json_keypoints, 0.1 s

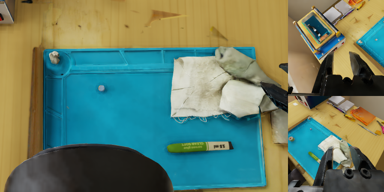R 218 -238 159, 60 51 -62, 65 -76 0, 34. L 288 208 211, 55 -36 -75, -66 -74 -12, 30. Camera 2 0 853, 26 -8 -96, -1 -100 8
{"right": {"points": [146.5, -299.4, 233.3, 200.9, -217.9, 159.0, 235.7, -258.6, 159.1]}, "left": {"points": [222.0, 251.7, 301.0, 272.0, 189.5, 207.9, 304.9, 226.8, 214.1]}}

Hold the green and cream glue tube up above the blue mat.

{"right": {"points": [147.7, -292.1, 219.1, 189.3, -205.7, 142.2, 229.2, -240.3, 143.1]}, "left": {"points": [227.0, 216.9, 282.0, 261.4, 158.5, 179.9, 299.9, 188.8, 187.6]}}
